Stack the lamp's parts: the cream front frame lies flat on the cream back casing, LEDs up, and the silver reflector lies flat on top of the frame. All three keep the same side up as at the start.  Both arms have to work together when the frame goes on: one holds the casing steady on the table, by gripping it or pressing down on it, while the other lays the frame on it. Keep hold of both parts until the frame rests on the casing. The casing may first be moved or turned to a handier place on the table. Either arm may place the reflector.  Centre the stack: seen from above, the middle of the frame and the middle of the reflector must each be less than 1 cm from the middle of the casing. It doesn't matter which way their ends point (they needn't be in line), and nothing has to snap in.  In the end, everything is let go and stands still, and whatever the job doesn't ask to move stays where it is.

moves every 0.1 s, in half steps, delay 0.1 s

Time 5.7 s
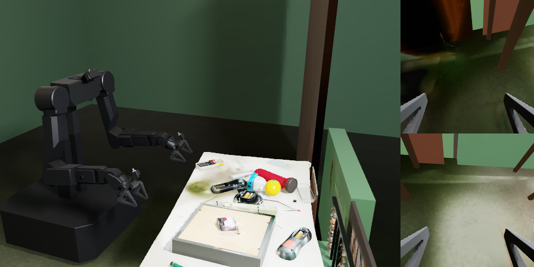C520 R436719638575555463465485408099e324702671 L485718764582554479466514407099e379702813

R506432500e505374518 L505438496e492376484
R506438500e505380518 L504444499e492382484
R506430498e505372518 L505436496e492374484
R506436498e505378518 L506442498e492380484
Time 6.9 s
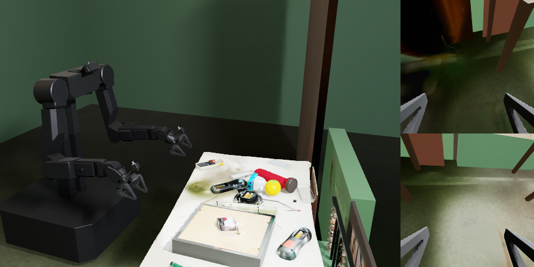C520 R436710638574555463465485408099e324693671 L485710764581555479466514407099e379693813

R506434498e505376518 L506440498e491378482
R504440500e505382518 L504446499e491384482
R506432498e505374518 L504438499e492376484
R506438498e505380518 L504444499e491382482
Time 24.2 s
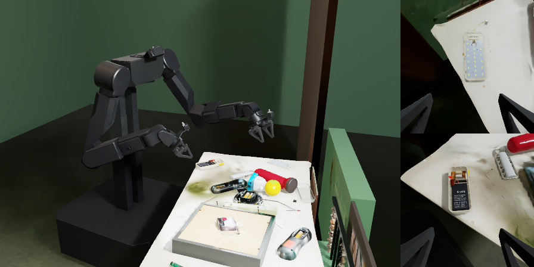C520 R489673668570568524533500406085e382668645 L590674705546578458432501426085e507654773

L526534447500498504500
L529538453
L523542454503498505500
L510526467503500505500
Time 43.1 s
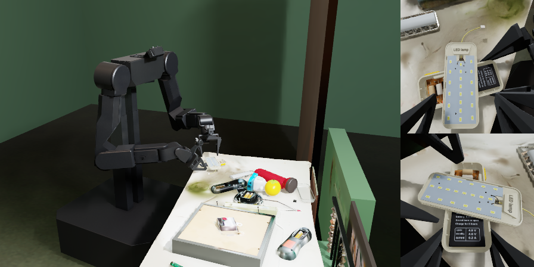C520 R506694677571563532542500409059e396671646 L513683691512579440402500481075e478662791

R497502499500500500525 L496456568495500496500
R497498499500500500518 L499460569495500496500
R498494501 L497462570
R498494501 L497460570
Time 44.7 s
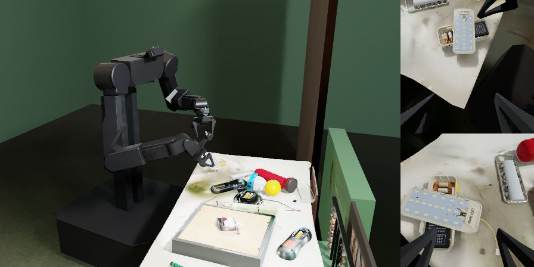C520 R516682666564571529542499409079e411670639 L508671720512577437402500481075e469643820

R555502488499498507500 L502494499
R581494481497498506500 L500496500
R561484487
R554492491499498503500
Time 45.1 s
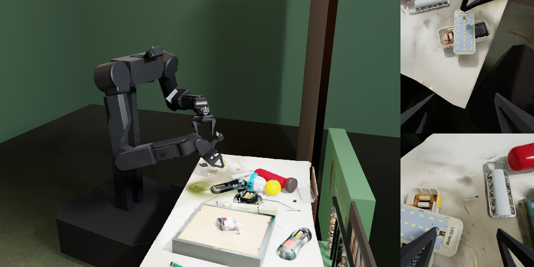C520 R528682662561574528543499410079e424667636 L508671720512577437402500482075e469642820

R556504490499498507500
R571502484498498508500
R558488489
R543502495499498503500
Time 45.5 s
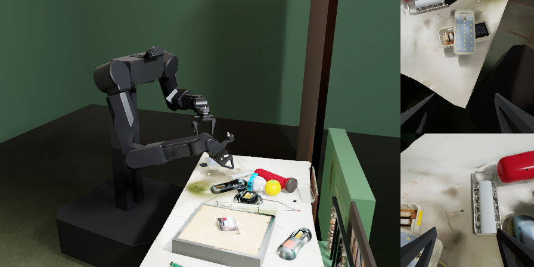C520 R538682658558577527544499410079e433664634 L508671720512577437402500482075e469642820

R533516498
R533516498498498505500
R534502495
R530500497
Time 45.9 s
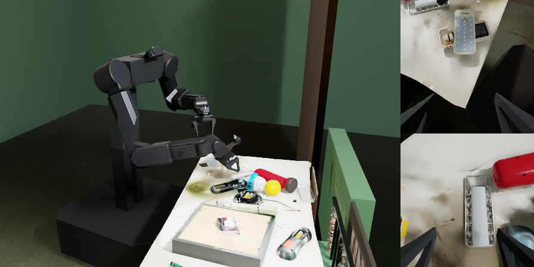C520 R543686657555579528544501410079e439661632 L508671720512577437402500482075e469642820

R522504499
R519502501499498503500
R520498503
R524494503
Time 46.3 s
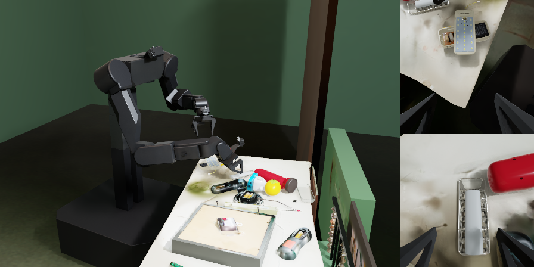C520 R545688656554580528544501410079e442659632 L508671720512577437402500482075e469642820

R522498502
R515498503
R509494504
R508490507
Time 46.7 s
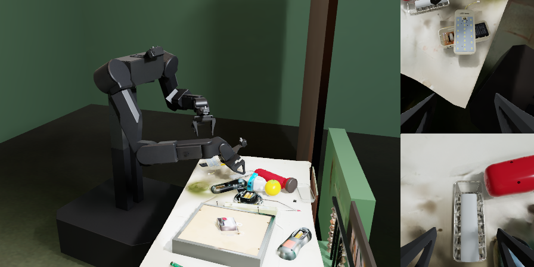C520 R547689656554580528544502410079e444658631 L508671720512577437402500482075e469642820

R508490507
R508490507
R508490507
R507492505
R505494502
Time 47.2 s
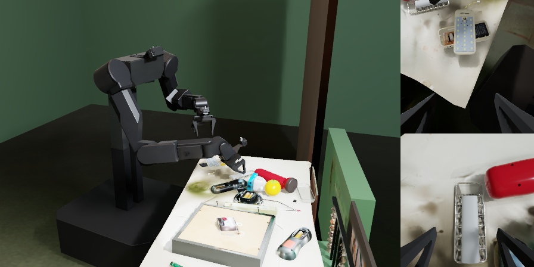C520 R548687657554579528545501411079e445658632 L508671720512577437402500482075e469642820

R502500499
R500500500
hold
hold
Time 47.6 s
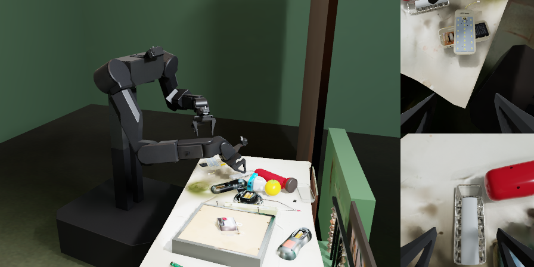C520 R548688657554579528545501411079e446658632 L508671720512577437402500482075e469642820

hold
R511508503498500501494
R519516506498500501494
R521520509
R514518506
R507514501
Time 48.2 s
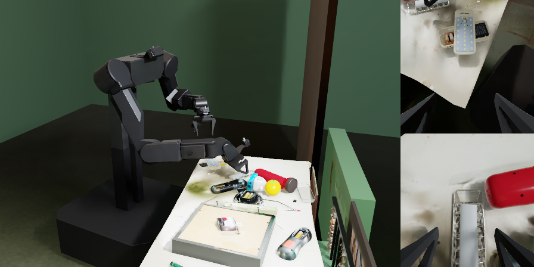C520 R551690658554579528546500411073e448657632 L508671720512577437402500482075e469642820

R504512500
R504512500
R505514502
R505516502e510488490
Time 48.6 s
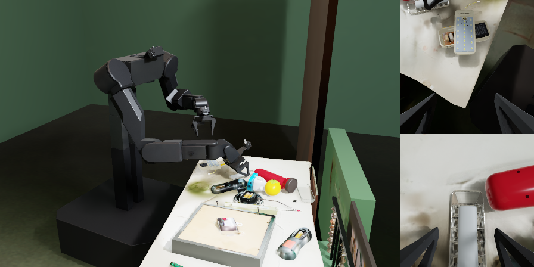C520 R553693659554579528545500411073e450656632 L508671720512577437402500482075e469642820

R505514502e509488488
R500508496
R498506488
R498504488
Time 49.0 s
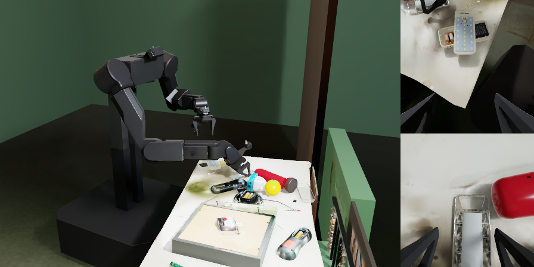C520 R554694660554579528546500411073e451655632 L508671720512577437402500482075e469642820

R498504488
R498502488
R499502489
R498502488
R497502490
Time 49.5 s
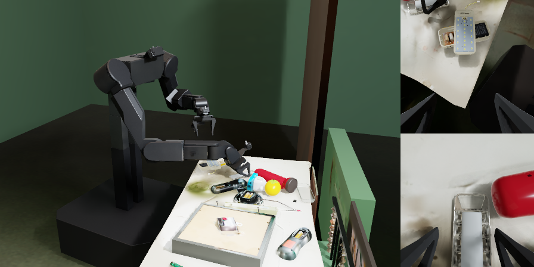C520 R553694660554580528546500411073e451655632 L508671720512577437402500482075e469642820

R498502492
hold
hold
hold
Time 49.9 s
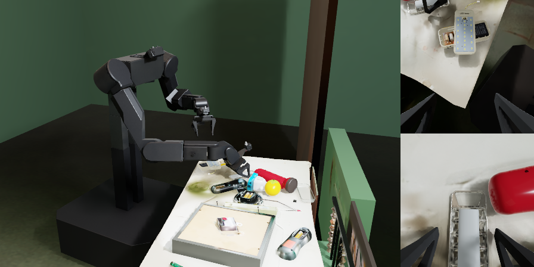C520 R553695659554580528546500411073e451655631 L508671720512577437402500482075e469642820

R501498502500500500460
R500498500500500500460
R500498500500500500475
R500498500500500500490
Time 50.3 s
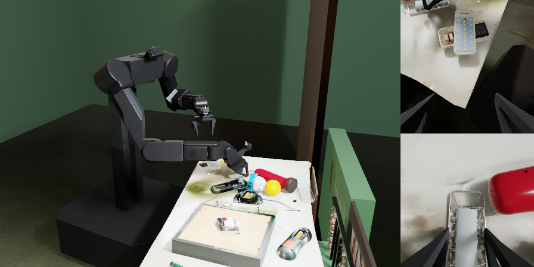C520 R553695659554580528546500411045e451655631 L508671720512577437402500482075e469642820

R501498502500500500490
R501498502500500500490
R490462510
R478426519
R464424535501498493490
R444456548502498495490
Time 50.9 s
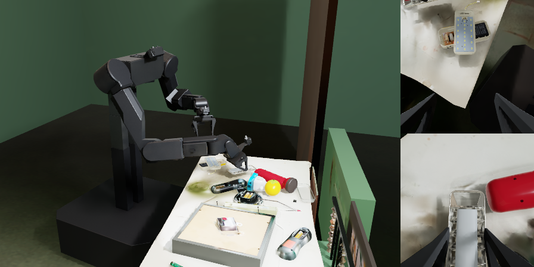C520 R550682661554580526545498411045e448657633 L508671720512577437402500482075e469642820

R431488553
R428498552
R434496549
R430500551e443528513
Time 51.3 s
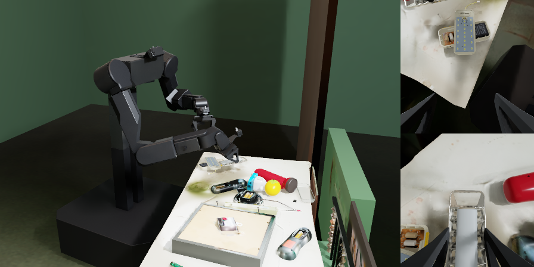C520 R540680669554580527545500411045e441662636 L508671720512577437402500482075e469642820

R446508538e458516502
R445508537
R447506540
R441508546
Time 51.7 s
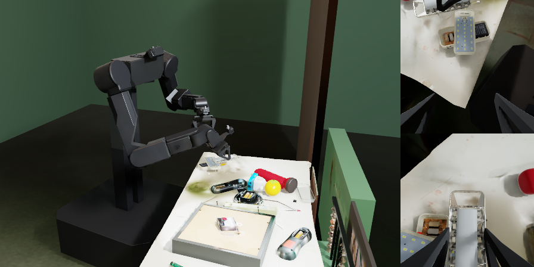C520 R531680675554580526545499411045e434665638 L508671720512577437402500482075e469642820

R447512540
R462504530
R468506524e477506499
R470512521e478504496
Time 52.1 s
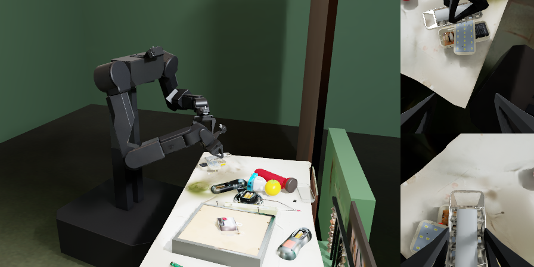C520 R525680680554580527545500410045e429667640 L508671720512577437402500482075e469642820

R470516516
R473514517
R474512519
R474514519
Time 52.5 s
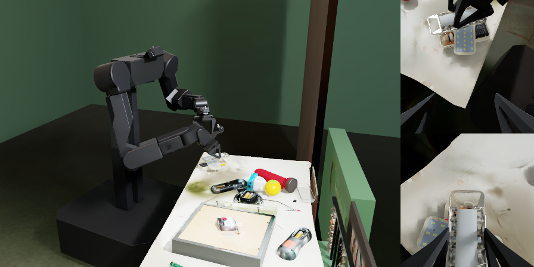C520 R522682682554580527545499411045e427668640 L508671720512577437402500482075e469642820

R475514518
R478512514
R482508509
R486506508e491500496
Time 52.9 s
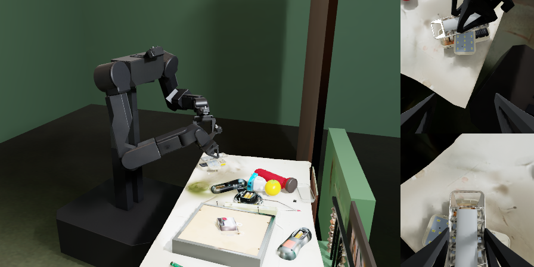C520 R521682683554580527546500411045e425668641 L508671720512577437402500482075e469642820

R486508508
R487508505
R491502505
R491504505
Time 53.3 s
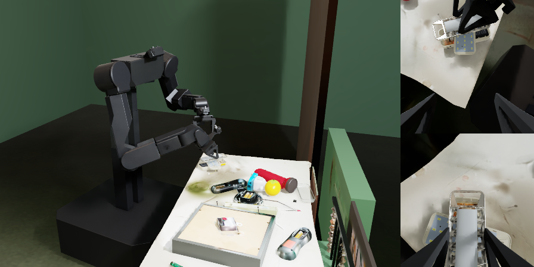C520 R520683683554580527545499411045e425668640 L508671720512577437402500482075e469642820

R491504505
R495504503
hold
hold
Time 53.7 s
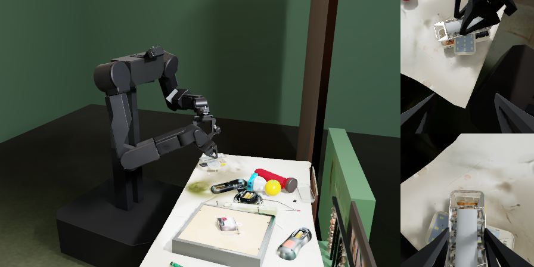C520 R519683684554580527546500411045e424669640 L508671720512577437402500482075e469642820

hold
R499506498
R498510496
R495518496
R494520494
R495520496
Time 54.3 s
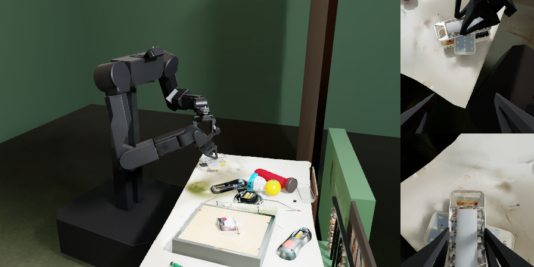C520 R519684683555579528545500411045e423669640 L508671720512577437402500482075e469642820

R497520495
R499518498
R497518499
R497518499
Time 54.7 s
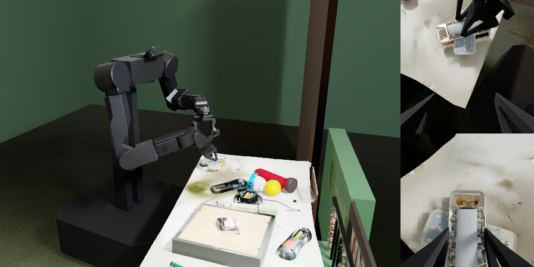C520 R519687683555579528545500411045e422669639 L508671720512577437402500482075e469642820

R497516499
R498514496
R498510496
R499510498
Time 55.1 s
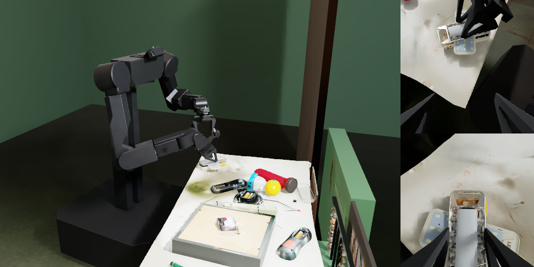C520 R519687683554579528545500411045e422669639 L508671720512577437402500482075e469642820

R499508498
R499508498
R500504500
hold
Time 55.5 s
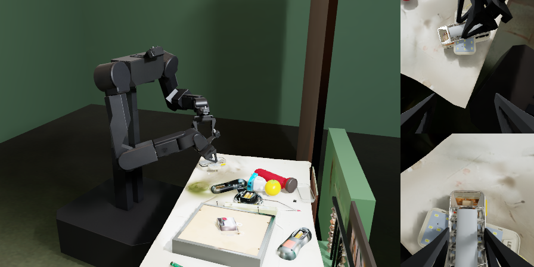C520 R519688683554579527545500411045e422669639 L508671720512577437402500482075e469642820

hold
hold
R500500500
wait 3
R500500500500500500530
R500500500500500500530
R501496502502500499521
R501494502
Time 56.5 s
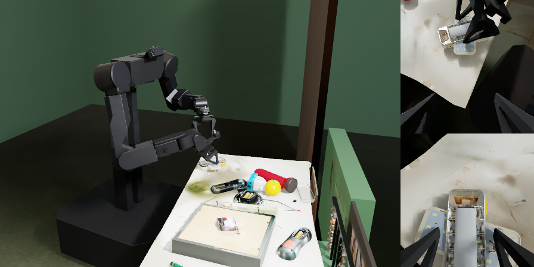C520 R519689683553580527545500411073e422669639 L508671720512577437402500482075e469642820

R501494502
R501494502
R501494502
R497472499
R491452496
R480432488505500488500
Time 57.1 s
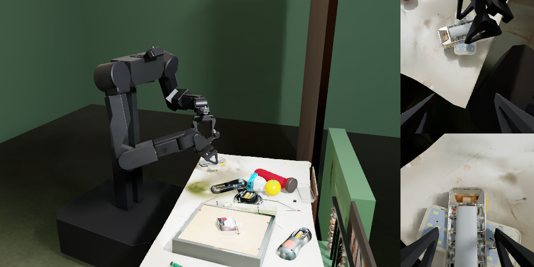C520 R517686683551581527546501411073e420669638 L508671720512577437402500482075e469642820

R467426477509500479500
R444436464508500477500
R435442460508500477500
R460458476506500486500
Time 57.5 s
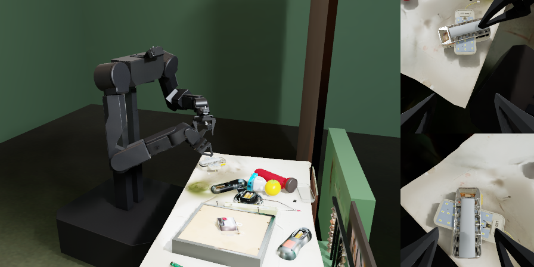C520 R507674678563571533546501411073e412668635 L508671720512577437402500482075e469642820

R486478487501502493500
R504488498
R504492498
R502492499
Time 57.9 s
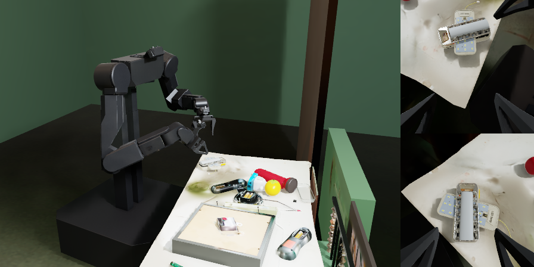C520 R506673676564570533546500411073e407668633 L508671720512577437402500482075e469642820

R504492498
R502492499
R503494501
R503494501
R503496501
R503496501
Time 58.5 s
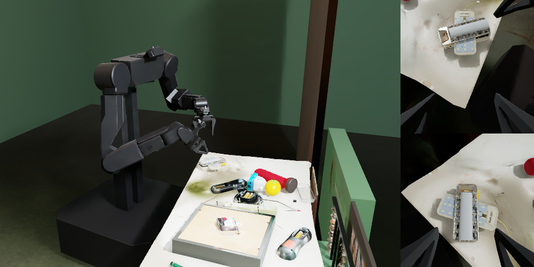C520 R506672676564569533546500411073e407668633 L508671720512577437402500482075e469642820

R503496501
hold
hold
hold
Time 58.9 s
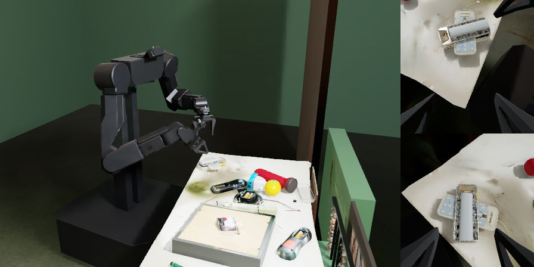C520 R506672676564569533546500411073e407668633 L508671720512577437402500482075e469642820

hold
hold
hold
hold
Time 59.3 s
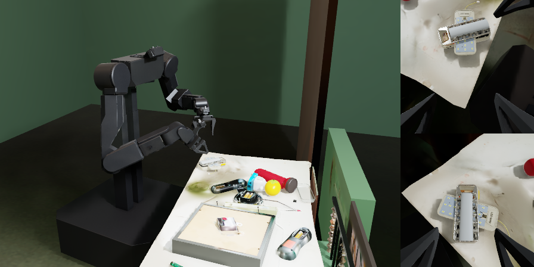C520 R506672676564569533546500411073e407668633 L508671720512577437402500482075e469642820

hold
hold
hold
hold
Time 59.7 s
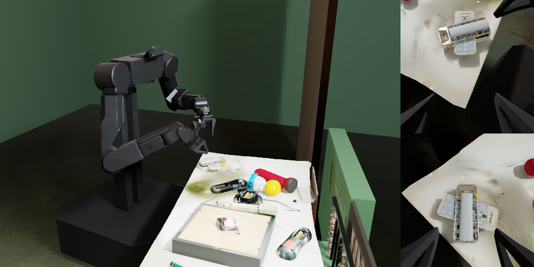C520 R506672676564569533546500411073e407668633 L508671720512577437402500482075e469642820

done
